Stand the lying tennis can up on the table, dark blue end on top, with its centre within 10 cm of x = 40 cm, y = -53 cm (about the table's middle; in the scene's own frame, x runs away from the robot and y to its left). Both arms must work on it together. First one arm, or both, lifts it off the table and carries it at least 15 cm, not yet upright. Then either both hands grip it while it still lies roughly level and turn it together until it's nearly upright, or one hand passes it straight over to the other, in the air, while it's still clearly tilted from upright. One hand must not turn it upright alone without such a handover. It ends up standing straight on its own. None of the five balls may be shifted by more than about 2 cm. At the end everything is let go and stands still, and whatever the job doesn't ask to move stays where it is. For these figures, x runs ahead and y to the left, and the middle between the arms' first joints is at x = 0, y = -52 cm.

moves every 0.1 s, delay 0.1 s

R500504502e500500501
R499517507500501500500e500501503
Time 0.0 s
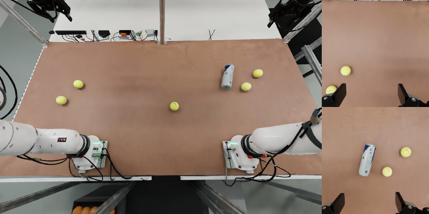C570 R647616400504600496600496497089e637565286 L376610406503599512600497501089e372564281

R497536513501503500500e500502506
R494559520501504501500e500503509
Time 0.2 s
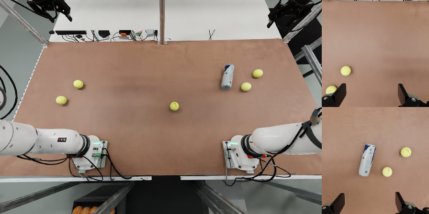C570 R647619401504600496600496497089e637565286 L376610406503599512600497501089e372564281

R491581522501507501500e500504511
R487597519501508501500e499504513
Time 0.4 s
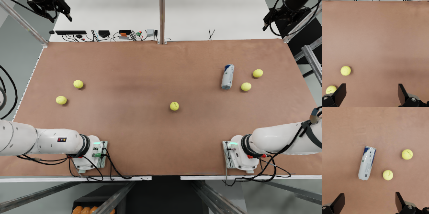C570 R647629405504600497600496495089e637566288 L376610406503599512600497501089e372564281

R484609513501509502500e499505514
R482615504502510502500e499505514
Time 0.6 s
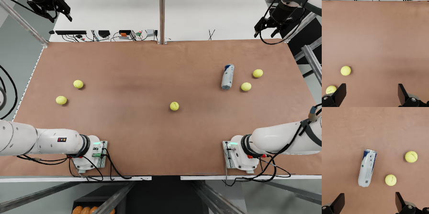C570 R645646409504600497600496491089e637567291 L376610406503599512600497501089e372564281

R481616494502511503500e498505513
R481613484502512503500e498505512
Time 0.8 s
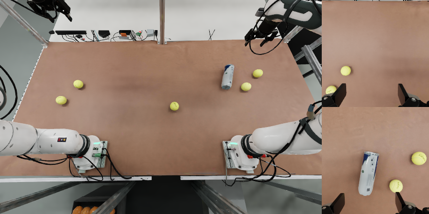C570 R643665410503600498599496486089e637568294 L376610406503599512600497501089e372564281

R482605474502512503500e498505511
R484595468502512503500e498504509
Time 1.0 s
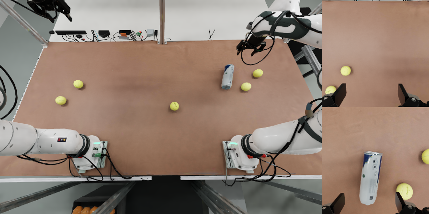C570 R641683407502600498598497481089e637569297 L376610406503599512600497501089e372564281

R486581465502511502500e498503507
R488566466502510502500e498503505
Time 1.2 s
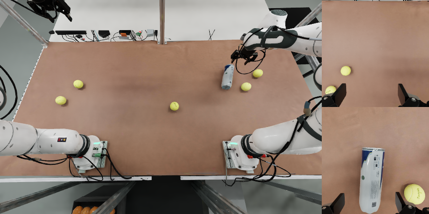C570 R640694403502600498597498477089e636570299 L376610406503599512600497501089e372564281

R489548470502508502500e498501503
R490530479502506502500e498500500
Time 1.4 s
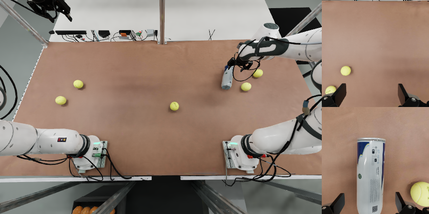C570 R639707397501600498596498473089e636571301 L376610406503599512600497501089e372564281

R492513488502505501500e498499498
R493502495501504501500
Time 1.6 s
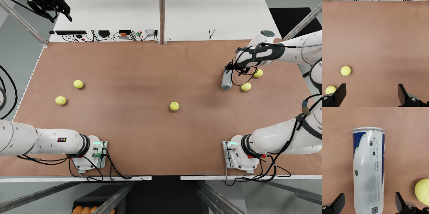C570 R638711394501600499596499471089e636571301 L376610406503599512600497501089e372564281

R494497499501503501500
R494496500
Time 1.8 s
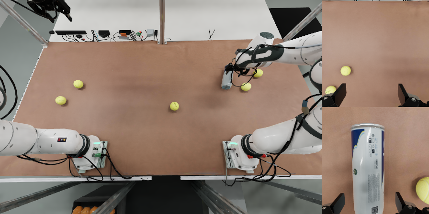C570 R638711394501600499596499471089e636571301 L376610406503599512600497501089e372564281

R494496500
R494496500
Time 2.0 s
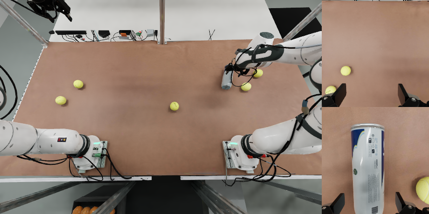C570 R638711394501600499595499470089e636571301 L376610406503599512600497501089e372564281

R495496500
R496496499
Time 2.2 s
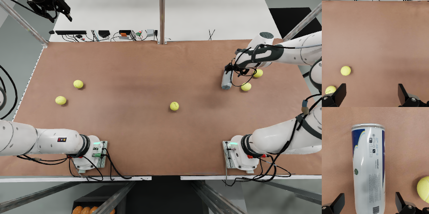C570 R637711394500600499595499469089e636571301 L376610406503599512600497501089e372564281

R498496499
R500497499
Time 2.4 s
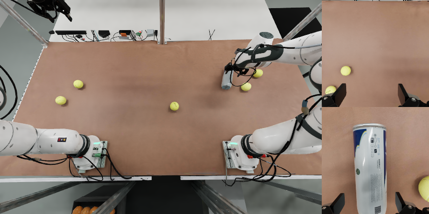C570 R637711395500600499595500469089e636571301 L376610406503599512600497501089e372564281

R501498498
R501500497
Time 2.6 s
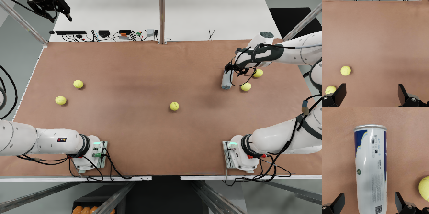C570 R637710395500600500595500469089e636571301 L376610406503599512600497501089e372564281

R501501497
R501501497
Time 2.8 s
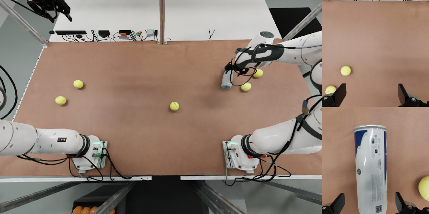C570 R637710394500600500595500469089e636571301 L376610406503599512600497501089e372564281

hold
hold
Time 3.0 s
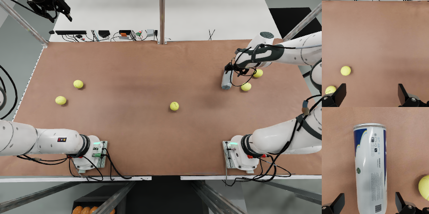C570 R637710394500600499595500469089e636571300 L376610406503599512600497501089e372564281

hold
hold
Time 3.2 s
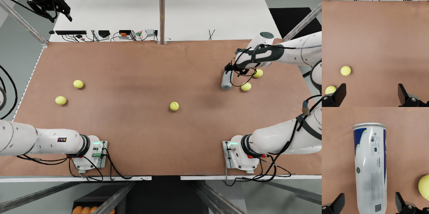C570 R637710394500600500595500469089e636571300 L376610406503599512600497501089e372564281

hold
R501510501
R500519502
R500532502
R500544503
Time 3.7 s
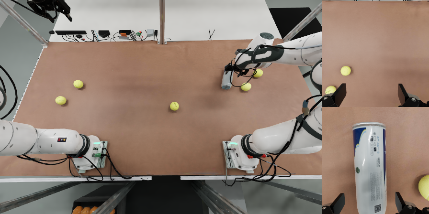C570 R637711393500600500595500469089e636571301 L376610406503599512600497501089e372564281

R500549505
R500549506
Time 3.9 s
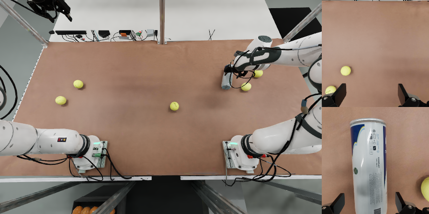C570 R637718393500600501595500469089e636573304 L376610406503599512600497501089e372564281

R500542506
R499535507
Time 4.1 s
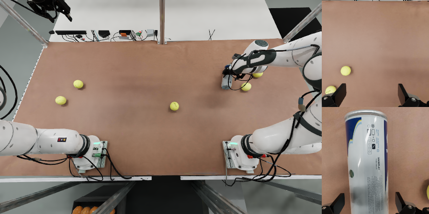C570 R637724392500600500595500468089e636575308 L376610406503599512600497501089e372564281

R499526508 L505502497
R499521510 L510504495
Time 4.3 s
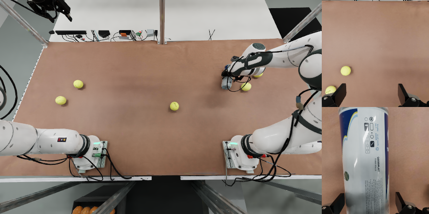C570 R637728392500600500595500468089e636577310 L376610406503599512600497501089e372564281

R499515510 L520507490
R499512510 L528509486500500498500
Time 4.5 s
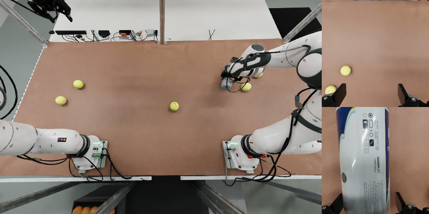C570 R637729392500600500595500468089e636577311 L377611406503599512600497501089e372564281

R499510510 L537510481501499496500
R499509510 L542511476501499494500
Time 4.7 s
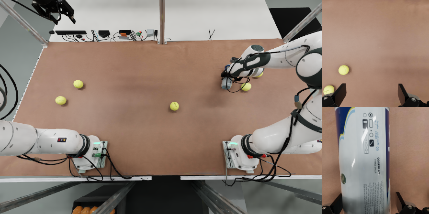C570 R637729392500600500595500468089e636578312 L382613405504599510600496500089e372564280

R499509509 L545511473501499492500
R499509508 L545512471501499490500
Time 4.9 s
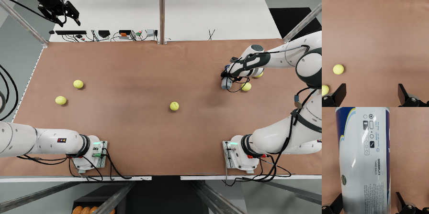C570 R637729393500600500595500468089e636578312 L388615402507599510600493499089e373564278

R499508505499499500460 L545512471501499489500
R500505503500499500460 L544513471500498488500
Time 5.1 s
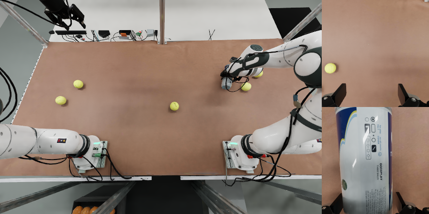C570 R636731394500600500595500468088e636580314 L395617399513599510599488499089e373563275

R500501501500500500460 L544513471500498488500
R501498500500500500460 L544513472500498487500
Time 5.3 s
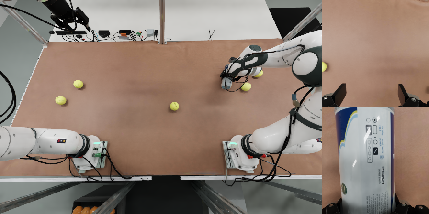C570 R636732395500600500595500469076e636580315 L400619396517598509599483499089e373563272

R500485499500500500460 L545513473501498487500
R499472498500500500460 L545513473501498487500
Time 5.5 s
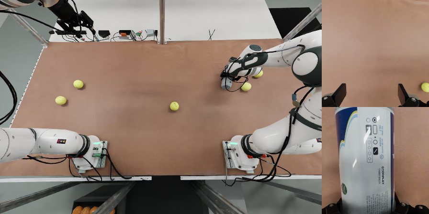C570 R636731395500600500595500469076e636580314 L408621393525597508597475499089e373563269

R494459495501496499490 L541512474500498488500
R489448490501492499490 L538510475500498489500
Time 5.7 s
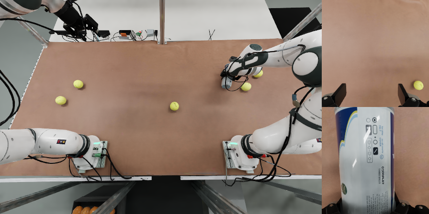C570 R636729396500600501595501469076e636579313 L415624390531595508595469499089e373563267

R487446486501490499490 L532508478501498491500
R481447479503483499490 L534508478501499490500
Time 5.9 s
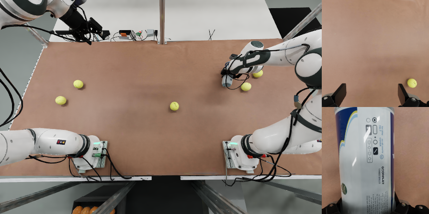C570 R634724397500600502596501471076e636577311 L418625388534594507594466499089e373562265

R478451474504478498490 L538509476501499489500
R484464473503482498490 L529506480501499491500
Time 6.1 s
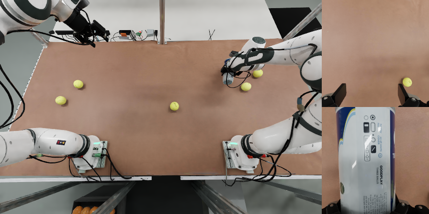C570 R630716397499600504598501481076e634573305 L425627385540591507592460500089e373562263

R481468470503480498490 L530507480501499491500
R478469470504478498490 L533507479501500490500
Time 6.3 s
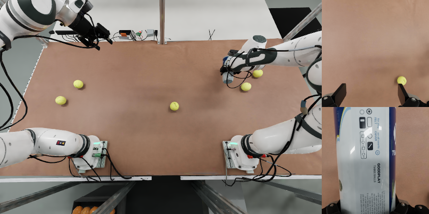C570 R627712395499600506599501489076e634571300 L429629383543590506590457500089e373562262

R472468470505474499490 L539509477501500488500
R468467470506473499490 L543511475501501487500
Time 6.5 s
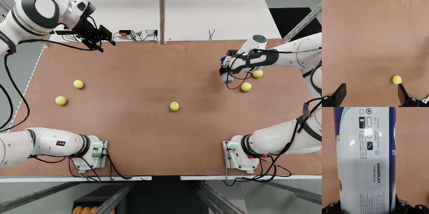C570 R622708393499600508600501501076e633569296 L435630381548587506588452501089e373562261

R465467470507472500490 L543513475501501487500
R464469469508472501490 L542513475502501488500
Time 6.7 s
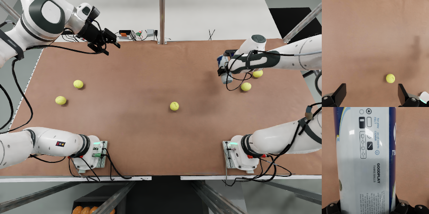C570 R616704391498599510599501515076e632567292 L442633378554584505584446501089e373562260

R463471469508473502490 L541512476502501488500
R463473469508473502490 L541511476502501487500
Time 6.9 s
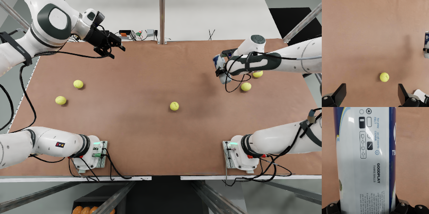C570 R610701388495599513596501529076e631565287 L448636375559581504581441501089e373562259

R463475470508473502490 L541511476502501487500
R463476471507473502490 L541511476502501487500
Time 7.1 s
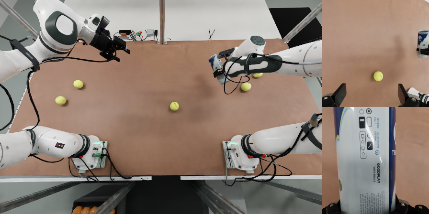C570 R605699386492599515592501538076e630565284 L453637373563578504578437501089e373562259

R463478472507473503490 L541512477501500488500
R463479472507473503490 L541512478501500488500
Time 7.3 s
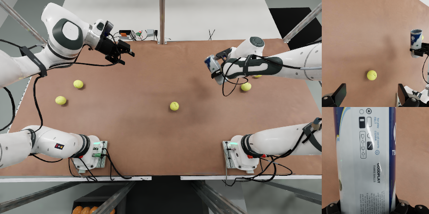C570 R596695383488598516584502554076e630564279 L461640369569572503572431501089e373563259

R463480473507473504490 L541513480501500488500
R462481473507473504490 L542514482501501488500
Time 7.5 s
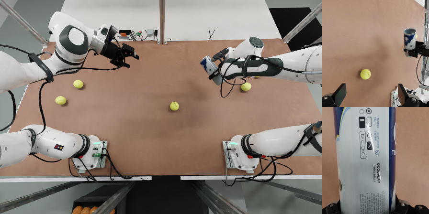C570 R589693380483597517576502565076e629563276 L468641365573568503568427502089e374563259

R462482474507473504490 L543516484501501488500
R463482475507473504490 L544517486501501488500
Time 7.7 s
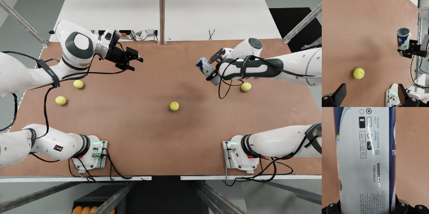C570 R582691378478596517566502575076e629563275 L474643362578563503563422502089e374562260

R463483476506474505490 L545518487501501488500
R463484477505474506490 L545519488501501488500
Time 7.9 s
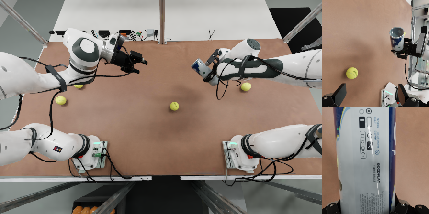C570 R575689375474595516555501583076e629563273 L480646360582558502558418502089e376562262

R463484478505473506490 L545519489501500490500
R461484480504473506490 L545519490501500491500
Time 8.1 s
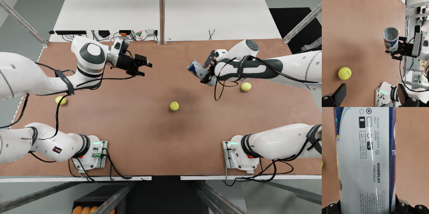C570 R569688372469594515544501590076e628563273 L487649358585552502552415502089e377563265

R459484481503473506490 L546518491501500493500
R459485483502474507490 L546515493501500494500
